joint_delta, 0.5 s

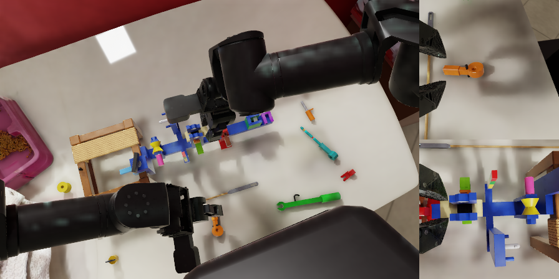R joints -75 -28 97 -102 -45 64 26, 385 -40 137, -2 19 -98, 100 -3 -3, 25. L joints -72 38 -126 -115 -42 -5 -40, 174 29 62, -14 -30 -94, 15 94 -32, 36. Camera 168 29 942, 23 -8 -97, -33 -94 0

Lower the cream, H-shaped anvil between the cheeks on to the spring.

R500500500500500500500514 L500500500500500500500501
